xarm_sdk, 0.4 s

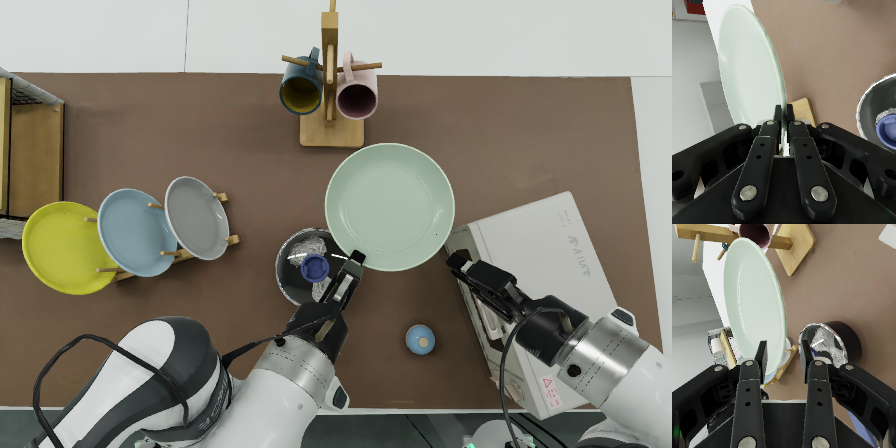R 451 -183 329, 55 59 -60, -40 -44 -80, 34. L 462 -35 302, 69 -42 -59, -51 30 -81, 7. Camera 451 0 864, 12 -1 -99, 0 -100 1
right.set_servo_cartesian([450.9, -183.1, 328.8, -126.6, -0.3, -42.9])
right.set_gripper_position(330)
left.set_servo_cartesian([461.5, -35.1, 301.6, -126.0, -0.2, -120.7])
left.set_gripper_position(69)

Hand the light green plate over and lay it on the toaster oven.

right.set_servo_cartesian([472.0, -167.9, 307.0, -127.1, -0.3, -43.0])
right.set_gripper_position(332)
left.set_servo_cartesian([461.7, -34.9, 301.5, -125.9, -0.2, -120.7])
left.set_gripper_position(0)
